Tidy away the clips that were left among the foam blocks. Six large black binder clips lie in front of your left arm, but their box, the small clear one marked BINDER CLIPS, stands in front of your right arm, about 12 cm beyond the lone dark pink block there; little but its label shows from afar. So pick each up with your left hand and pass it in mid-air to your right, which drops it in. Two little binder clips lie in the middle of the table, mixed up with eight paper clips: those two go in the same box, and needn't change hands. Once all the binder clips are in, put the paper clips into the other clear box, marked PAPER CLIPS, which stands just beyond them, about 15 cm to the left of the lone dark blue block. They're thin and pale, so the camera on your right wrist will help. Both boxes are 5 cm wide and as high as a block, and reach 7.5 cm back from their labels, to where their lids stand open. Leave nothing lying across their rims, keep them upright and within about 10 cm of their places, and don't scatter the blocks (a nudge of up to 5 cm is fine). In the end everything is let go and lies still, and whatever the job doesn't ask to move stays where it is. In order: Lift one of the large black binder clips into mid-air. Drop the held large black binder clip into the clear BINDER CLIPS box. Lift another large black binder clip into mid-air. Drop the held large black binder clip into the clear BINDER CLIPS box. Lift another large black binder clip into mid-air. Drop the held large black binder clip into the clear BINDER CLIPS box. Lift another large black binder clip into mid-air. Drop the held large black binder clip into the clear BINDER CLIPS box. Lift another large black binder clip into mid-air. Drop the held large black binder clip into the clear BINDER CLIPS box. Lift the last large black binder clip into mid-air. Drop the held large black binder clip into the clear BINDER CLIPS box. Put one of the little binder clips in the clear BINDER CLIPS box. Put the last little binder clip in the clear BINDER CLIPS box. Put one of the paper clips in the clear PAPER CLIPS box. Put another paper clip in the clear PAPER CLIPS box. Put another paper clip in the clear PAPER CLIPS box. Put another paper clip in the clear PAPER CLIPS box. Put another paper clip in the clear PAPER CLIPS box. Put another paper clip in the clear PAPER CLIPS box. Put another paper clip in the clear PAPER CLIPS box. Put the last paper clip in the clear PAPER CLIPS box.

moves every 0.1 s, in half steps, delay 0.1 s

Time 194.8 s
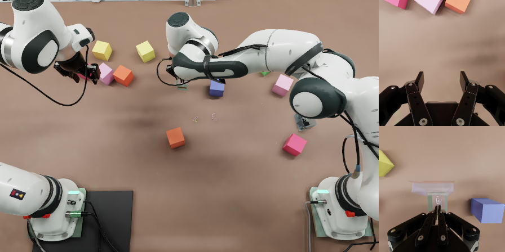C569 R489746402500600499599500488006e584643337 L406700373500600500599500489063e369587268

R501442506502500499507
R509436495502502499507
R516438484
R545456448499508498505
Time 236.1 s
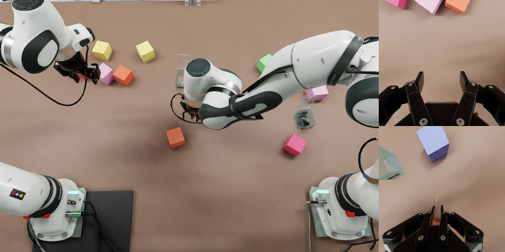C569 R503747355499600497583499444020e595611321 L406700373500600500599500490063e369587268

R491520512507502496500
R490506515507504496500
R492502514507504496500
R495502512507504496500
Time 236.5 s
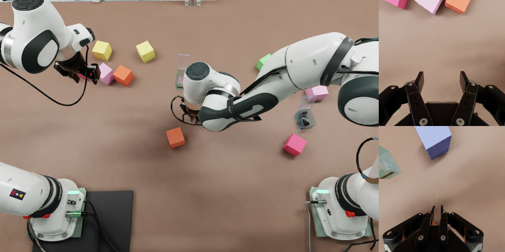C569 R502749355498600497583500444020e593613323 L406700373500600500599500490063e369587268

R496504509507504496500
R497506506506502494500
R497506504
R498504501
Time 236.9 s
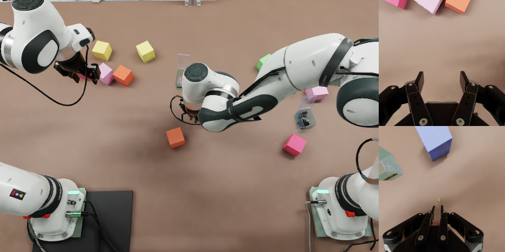C569 R502750356500600500583500444020e592614322 L406700373500600500599500490063e369587268

hold
hold
R504498503
hold
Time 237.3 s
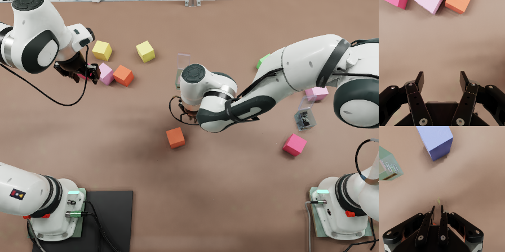C569 R502750356501600500582500443020e592614322 L406700373500600500599500490063e369587268

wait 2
R504506503
R506512506
R511526512
R513540516
R508538514
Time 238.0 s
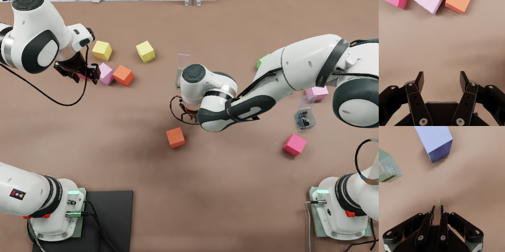C569 R503752357502600500582499443020e591615323 L406700373500600500599500490063e369587268

R501530511
R494520506
R491514505500502504500
R492510502500504504500
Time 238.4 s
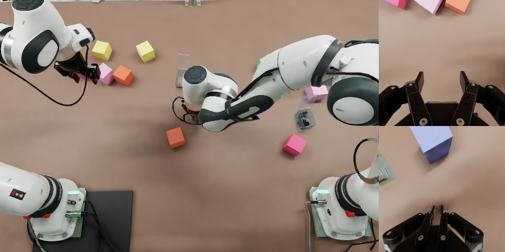C569 R505756358503600500582498443020e591617324 L406700373500600500599500490063e369587268

R492508502500506504500
R492506502500506504500
R492506502500506504500
R492506502500504504500
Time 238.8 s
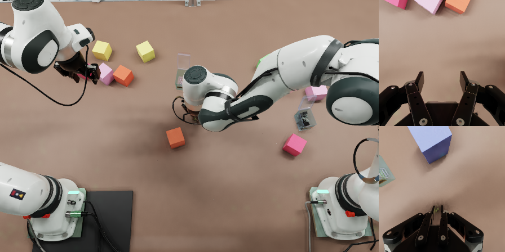C569 R505756359502600500581498441020e590617325 L406700373500600500599500490063e369587268

R493506499
R495506498
R496506497
R498506496499500503492
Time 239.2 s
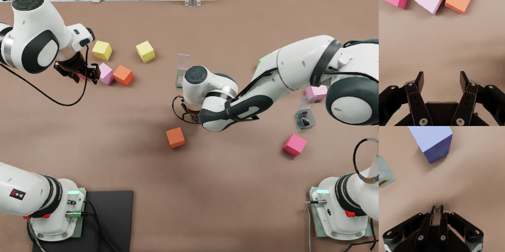C569 R504757359501600500580500440020e590618325 L406700373500600500599500490063e369587268

R500504496500498500492
R503504496500496500486
R506504494499492498494
R506504494499490498488
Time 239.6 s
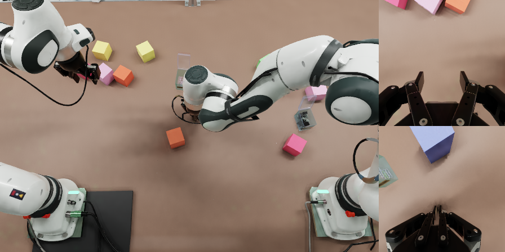C569 R503757360499600501580501440007e590618325 L406700373500600500599500490063e369587268

R508504493499490498493
R508496493499490498494
R510486492498490496495
R508450502498488496500
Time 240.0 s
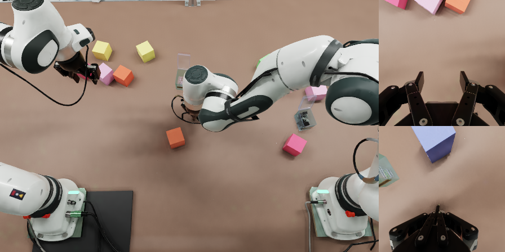C569 R502756360499600501581501441000e590617325 L406700373500600500599500490063e369587268

R504414511498486496500
R492378552499476498500
R500500500500500500500
R500500500500500500500
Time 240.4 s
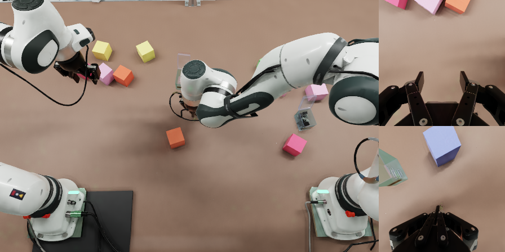C569 R501749364499600502584502445000e591617325 L406700373500600500599500490063e369587268

R507524480
R502508487
R502492499
R502482504
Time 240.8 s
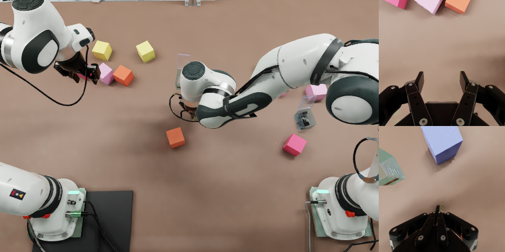C569 R501754361500600500583500445000e591618325 L406700373500600500599500490063e369587268

R503482505
R503482505
R502468504
R504456503
R504460482502508499500
R506470460499516498500
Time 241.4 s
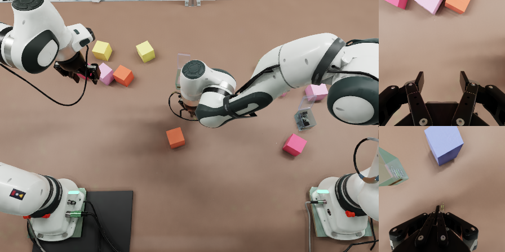C569 R500751363499600502583502444000e591617324 L406700373500600500599500490063e369587268

R510482456496516497520
R515492457495510496520
R518494470495506496520
R519494481495504496507
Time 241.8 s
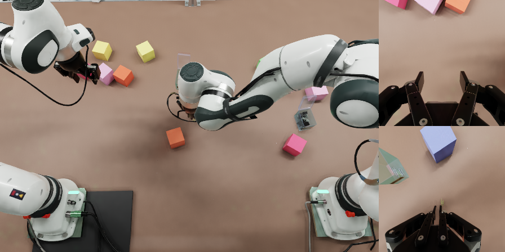C569 R499750359499600502579502439020e591615323 L406700373500600500599500490063e369587268

R519492485
R517490486
R517490486
R517490486
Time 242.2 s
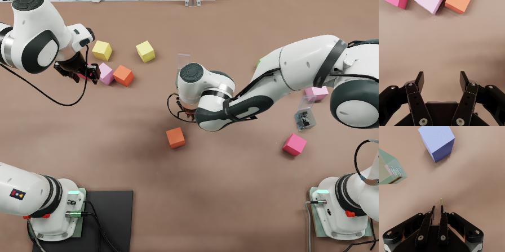C569 R499750359500600502579502439020e591615322 L406700373500600500599500490063e369587268

R516490487
R512492489
R507494492
R503498496
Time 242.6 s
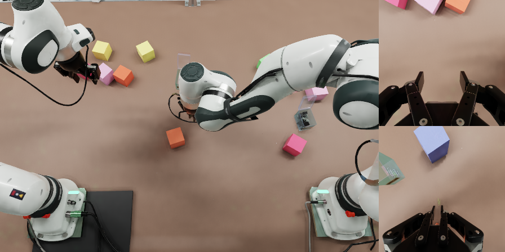C569 R501749357501600501578500438020e591614322 L406700373500600500599500490063e369587268

hold
R497502499
R497504499
R496502500
R496502502
R496502502
R496504502
R496504502
R498504501
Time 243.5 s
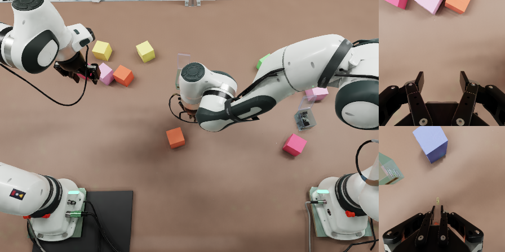C569 R501748357501600501578500438020e592613321 L406700373500600500599500490063e369587268

R497504499
R497504499
R499510503
R501518506
R507532512
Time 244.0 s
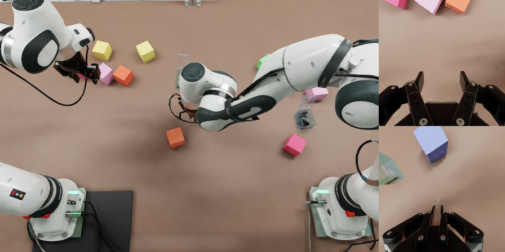C569 R502748357501600501579500438020e592614322 L406700373500600500599500489063e369587268

R511544519
R506542519
R502534517
R497526515
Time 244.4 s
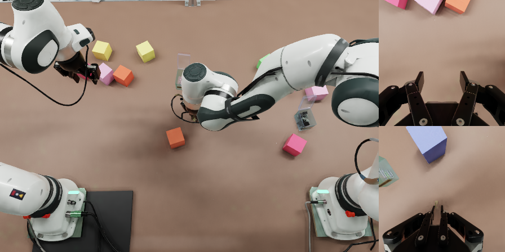C569 R504753358501600499578498438020e591615323 L406700373500600500599500489063e369587268

R494520515504500503500
R494514515505504502500
R494512515505506502500
R494512515505506502500
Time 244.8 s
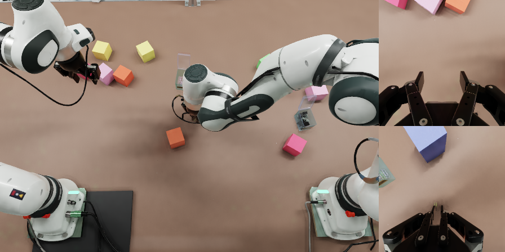C569 R504755358501600498578498437020e591616324 L406700373500600500599500489063e369587268

R493510513505508502500
R492510511505508502500
R494508510505508502500
R494508510505506502500
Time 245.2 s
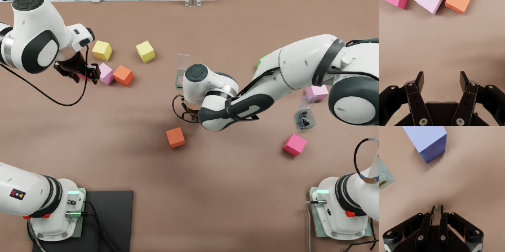C569 R504755358500600498577499436020e591617324 L406700373500600500599500489063e369587268

R495508507504504500500
R496506505504500500492
R496504505504496500492
R497500504502494499486
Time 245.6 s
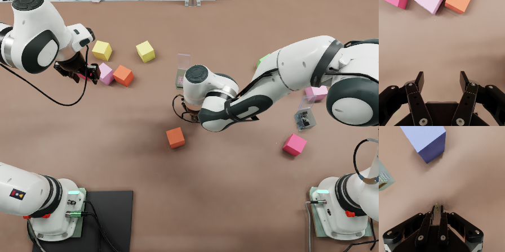C569 R503756359500600500576500435013e590617324 L406700373500600500599500489063e369587268

R500500504502494499494
R500500504502492499488
R500500504500490500494
R500492504500492500494
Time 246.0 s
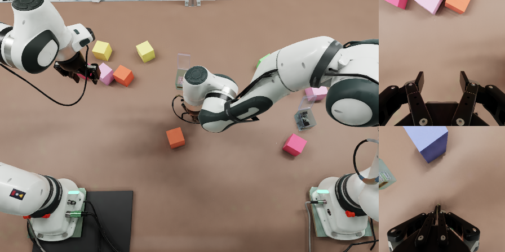C569 R503756359500600501577501436003e590617324 L406700373500600500599500489063e369587268

R502484504500492500500
R499448510499490498500
R497412515499488498500
R488380552499476498500
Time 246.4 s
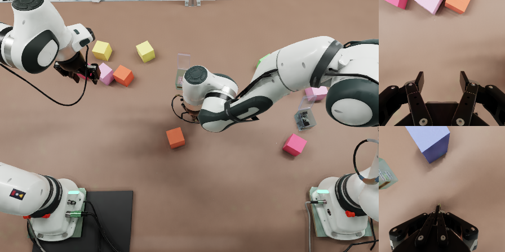C569 R502754360500600502578501437000e591616324 L406700373500600500599500489063e369587268

R482358583497464499500
R473380617495452498500
R466414637493446499500
R457458647491442500500
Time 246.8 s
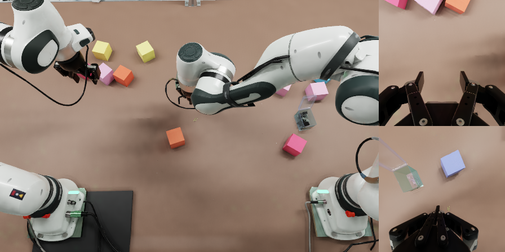C569 R499735377501600505589502454000e593616325 L406700373500600500599500489063e369587268

R444494647489440501500
R441514630488446502500
R444520615489454501500
R461516578491468500500
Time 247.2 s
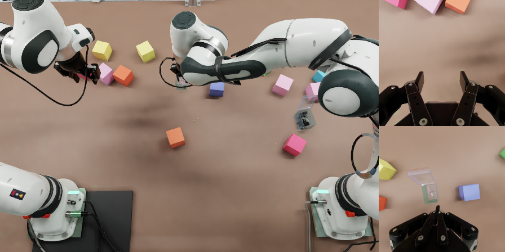C569 R494733395500600504597500476000e590625331 L406700373500600500599500489063e369587268

R472506545494480501500
R481498519494486501500
R489490504496490500500
R495486498496490500500
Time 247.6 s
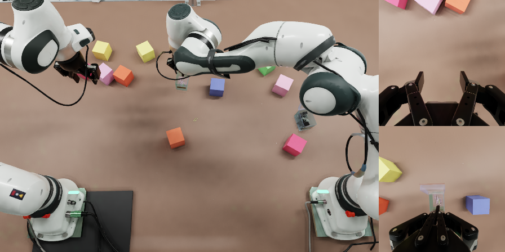C569 R490736403500600502599501484000e586636336 L406700373500600500599500489063e369587268

R497486499496492500500
R502490499496492500500
R501492502496494500500
hold
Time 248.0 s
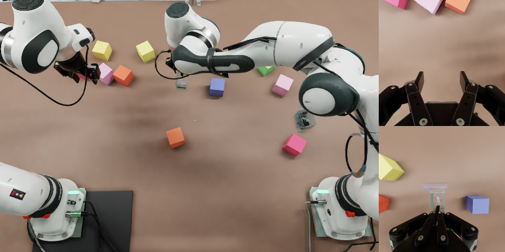C569 R490734402500600502599500487000e586637336 L406700373500600500599500489063e369587268

hold
R501504502
R499504498
hold
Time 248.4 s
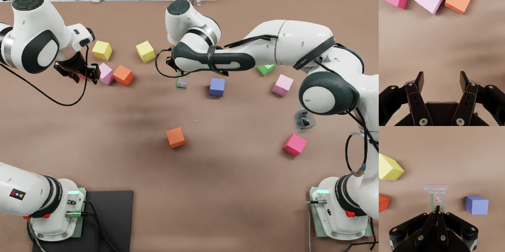C569 R490734403500600500599500487000e586637337 L406700373500600500599500489063e369587268

hold
hold
hold
hold
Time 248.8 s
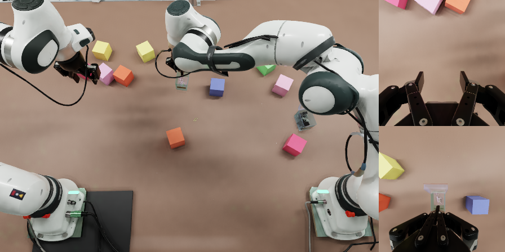C569 R490734403499600500599501488000e586637336 L406700373500600500599500489063e369587268

hold
R504498491502504499500
R507498483502506499500
R516498441502520499520
R528500401502534499520
R542512356501548497519
R561520328501554497507
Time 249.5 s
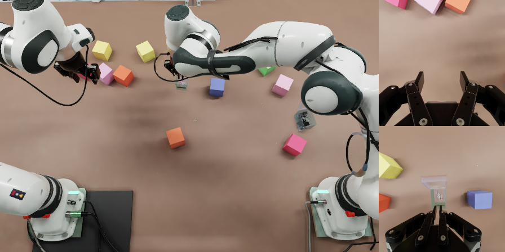C569 R488736394498600500597502476020e587632334 L406700373500600500599500489063e369587268

R578544316500558496500
R587566313500562496500
R588566340500556496500
R581556369501550497500
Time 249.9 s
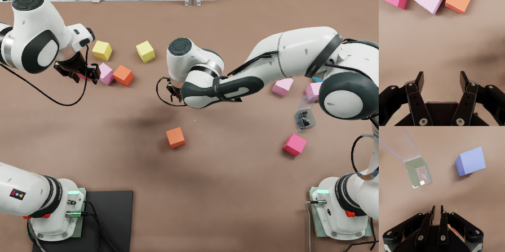C569 R492746367500600500588500452020e589622328 L406700373500600500599500489063e369587268

R567528422502536499500
R552504462502526499500
R543488490503518501500
R533484502503514501500
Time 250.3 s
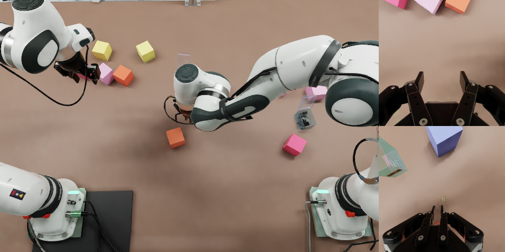C569 R497751357501600500582499443020e590618324 L406700373500600500599500489063e369587268

R529484503503514501500
R527488499500512500500
R526490497500512500500
R525492496500508500500
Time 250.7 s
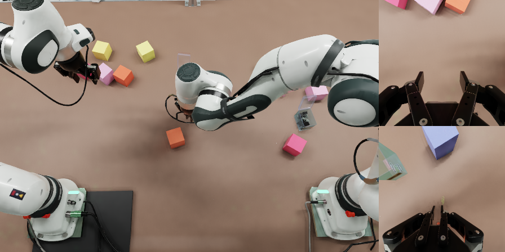C569 R498750358500600500580500440020e590616323 L406700373500600500599500489063e369587268

R521494493
R513498491
R505500493
hold
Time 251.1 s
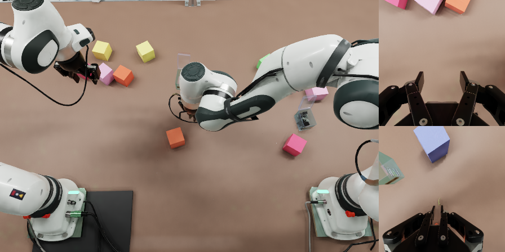C569 R501749357500600501579500438020e591614322 L406700373500600500599500489063e369587268

R496504500
R495504503
R495504503
R495504503
R495504503
R495504503
R495504503
R495504503
R498512505
R499520507500502500500
R505536513500504500500
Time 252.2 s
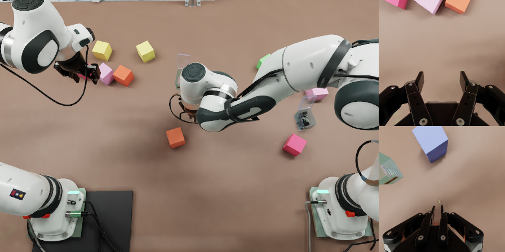C569 R502749357500600501579500438020e591614321 L406700373500600500599500489063e369587268

R509548516500506500500
R507544512
R502534508
R497524504
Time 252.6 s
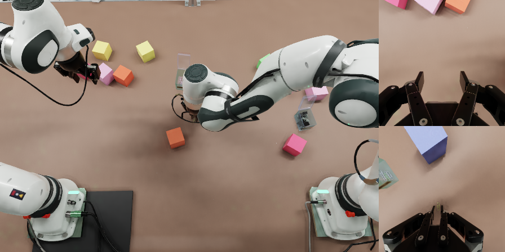C569 R503754359500600500577500437020e591616323 L406700373500600500599500489063e369587268

R495516503
R495512503
R496510505
R494508506
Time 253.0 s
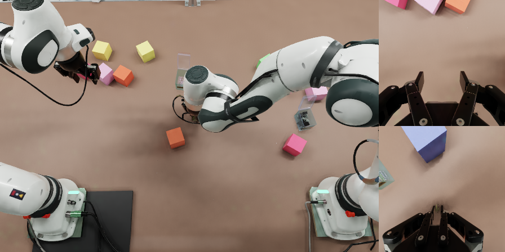C569 R504757358500600499577500436020e590617324 L406700373500600500599500489063e369587268

R494508506
R494506506
R496506505
R496506505
R499506503
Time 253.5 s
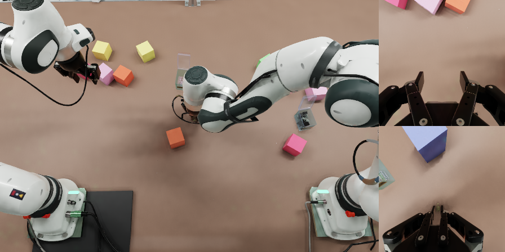C569 R503757359500600500577500436020e590617324 L406700373500600500599500489063e369587268

R501506502
R501506502
R503506501
R503506501
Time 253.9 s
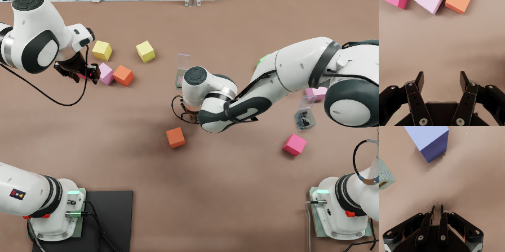C569 R503757359500600501577501436020e589618324 L406700373500600500599500489063e369587268

R503506501
R503506501
R503506501
R503506501
R503506501499502498492
R503506501499506498492
R504506500499504498486
R507506496499500498494
R507506496499496498488
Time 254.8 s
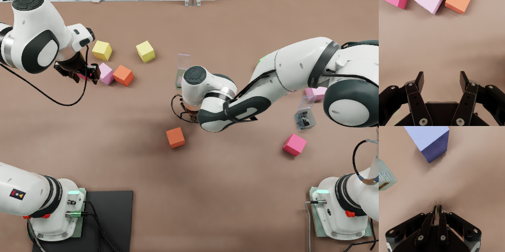C569 R502757360500600501576501435006e589618324 L406700373500600500599500489063e369587268

R508506493499494498494
R510498492499494498494
R510490492497494499494
R505454502497492499494
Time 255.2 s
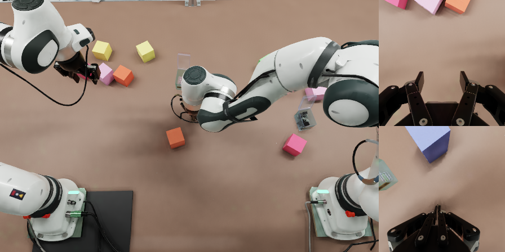C569 R502757360500600501576501435006e589618324 L406700373500600500599500489063e369587268

R504418511497488499494
R491382550497474499494
R480354584497462499494
R468368617496450500494
R459396634494444501494
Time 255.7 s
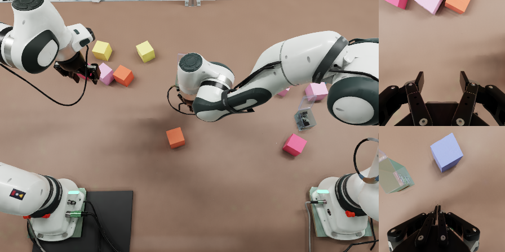C569 R499743372502600504585500447006e591618326 L406700373500600500599500489063e369587268

R449438640492440502494
R437474639490438503494
R435498620489446504494
R440504603491454505494
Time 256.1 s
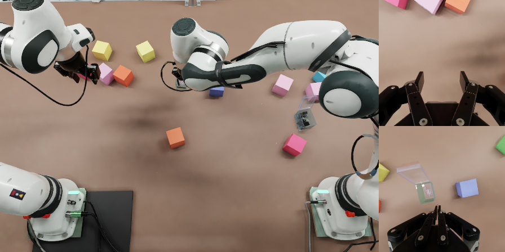C569 R495736394503600504596499473006e589627332 L406700373500600500599500489063e369587268

R454498566491468505494
R464486534494478506494
R473474508496486505494
R478466494497488504494
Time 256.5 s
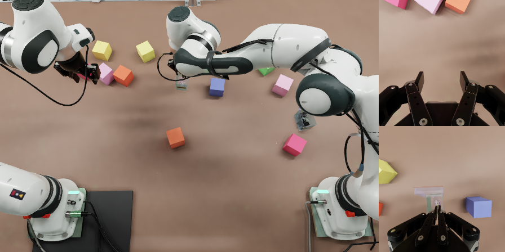C569 R491740404501600502599499483006e585639336 L406700373500600500599500489063e369587268

R484462488496490502494
R489464488496490502494
R490466490496490502494
R493472492496492502494
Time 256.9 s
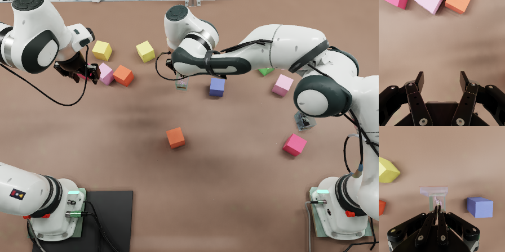C569 R489738404501600502599499486006e585640336 L406700373500600500599500489063e369587268

R499480494
R503490496
R505494497
R505498497
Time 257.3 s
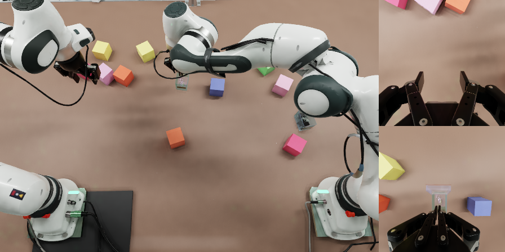C569 R488736403500600501599500488006e585640336 L406700373500600500599500489063e369587268

R504498495
R504498495
R503498494
R503498494
R503500494
R503500494
R503500496
